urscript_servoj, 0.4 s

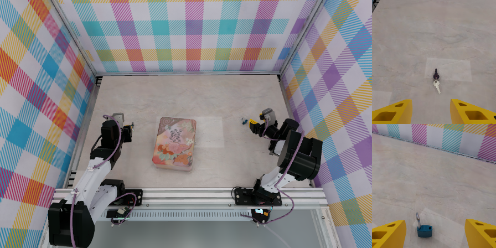R joints -25 92 22 44 -49 -24, 355 -338 102, 86 42 -29, 46 -89 7, 55. L joints -4 49 23 -9 -8 -5, 290 304 136, 82 7 -57, 8 -100 0, 34. Camera -167 -3 959, 50 1 -87, 0 -100 -1
servoj([-0.4316, 1.6075, 0.3874, 0.7716, -0.8582, -0.4227]) # right
rq_move(106) # right
servoj([-0.0716, 0.8638, 0.4047, -0.1543, -0.1347, -0.0898]) # left
rq_move(162) # left

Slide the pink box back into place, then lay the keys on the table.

servoj([-0.5008, 1.3474, 0.4425, 0.3267, -0.9420, -0.4917]) # right
rq_move(161) # left
